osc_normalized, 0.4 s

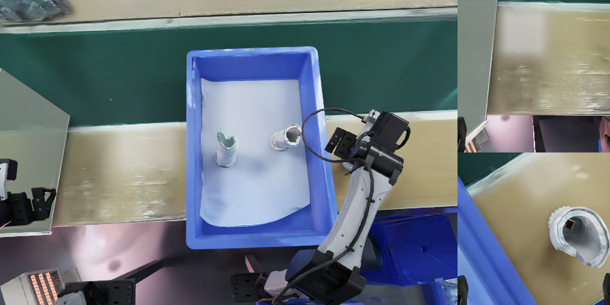R 371 -495 192, 35 -21 -91, -52 -86 0, 97. L 270 294 315, 46 -1 -89, 2 -100 2, 98. Camera 179 -148 965, 25 -1 -97, -5 -100 0

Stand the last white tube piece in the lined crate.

[-0.012, -0.151, -0.016, 0.001, -0.002, -0.092, -1.00, 0.000, 0.000, 0.000, 0.000, 0.000, 0.000, -1.00]
